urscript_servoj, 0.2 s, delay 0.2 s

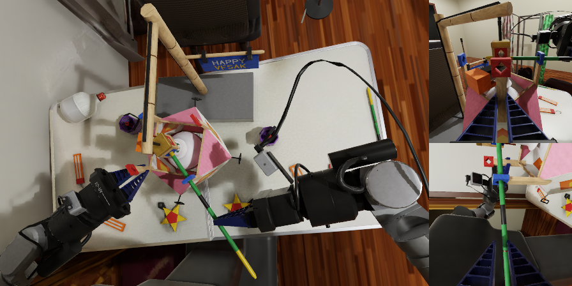R joints -7 -77 12 -116 -154 73 -100, 195 -115 401, -19 97 -15, 11 -13 -98, 20. L joints 22 55 -14 -141 -43 -14 11, 290 67 365, 58 -81 2, -81 -58 -1, 14. Camera 284 -201 903, 11 19 -98, 0 -98 -19
servoj([-0.1296, -1.3485, 0.2129, -2.0297, -2.6888, 1.2764, -1.7400]) # right
rq_move(207) # right
servoj([0.3753, 0.9637, -0.2477, -2.4565, -0.7567, -0.2383, 0.1970]) # left
rq_move(221) # left

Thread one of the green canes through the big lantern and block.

servoj([0.0101, -1.4041, 0.1290, -2.0685, -2.7192, 1.2919, -1.8009]) # right
rq_move(157) # right
rq_move(255) # left
